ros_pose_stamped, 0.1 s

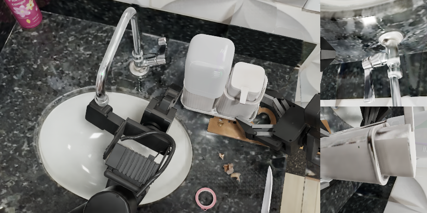R 470 -101 48, 40 83 -38, 90 -43 1, 69. L 470 62 42, 90 -16 -40, 38 -15 91, 0. Camera 164 13 750, 35 9 -93, 26 -97 0
right_pose: {position: {x: 0.4700, y: -0.1012, z: 0.0483}, orientation: {x: -0.701, y: -0.444, z: -0.473, w: 0.295}}
right_gripper: {position: 0.0690}
left_pose: {position: {x: 0.4703, y: 0.0619, z: 0.0424}, orientation: {x: 0.662, y: 0.511, z: 0.370, w: 0.405}}
left_gripper: {position: 0.0000}

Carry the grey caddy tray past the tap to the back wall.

right_pose: {position: {x: 0.4885, y: -0.0975, z: 0.0543}, orientation: {x: -0.688, y: -0.450, z: -0.476, w: 0.312}}
right_gripper: {position: 0.0307}
left_pose: {position: {x: 0.4896, y: 0.0234, z: 0.0435}, orientation: {x: 0.673, y: 0.495, z: 0.355, w: 0.420}}
